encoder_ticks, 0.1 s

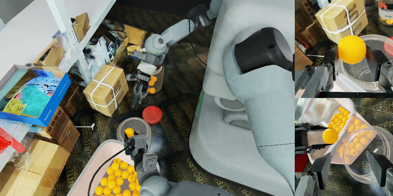R joints -32 62 -34 106 91 -41 18, 327 182 324, 5 80 -60, 58 -51 -63, 54. L joints 116 -30 -41 -98 -24 -32 28, 310 297 289, 61 -69 -39, -79 -55 -27, 37. Camera 129 578 1023, 19 -54 -82, -94 -33 0
1681,2754,1658,3257,3087,1576,2258,54,3367,1705,1582,928,1769,1684,2371,37

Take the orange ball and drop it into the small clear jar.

1733,2806,1604,3223,3139,1586,2300,53,3324,1662,1602,919,1804,1689,2386,33
